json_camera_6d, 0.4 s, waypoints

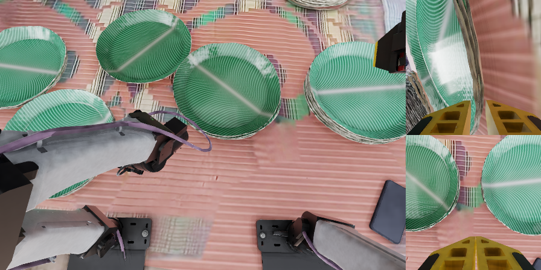R 276 -119 305, 3 -15 99, 100 0 -3, 0. L -234 49 528, -74 1 67, 61 43 67, 12. Camera 557, -2 -35 -94
{"right": {"position": [0.276, -0.119, 0.305], "rotation": [-0.007, -0.989, -0.147, 1.000, -0.002, -0.029], "gripper": 0.000}, "left": {"position": [-0.234, 0.049, 0.528], "rotation": [0.283, -0.902, 0.327, 0.608, 0.433, 0.666], "gripper": 0.012}}

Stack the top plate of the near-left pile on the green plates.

{"right": {"position": [0.275, -0.119, 0.305], "rotation": [-0.012, -0.989, -0.148, 1.000, -0.008, -0.025], "gripper": 0.000}, "left": {"position": [-0.248, 0.045, 0.531], "rotation": [0.282, -0.901, 0.329, 0.603, 0.433, 0.670], "gripper": 0.012}}
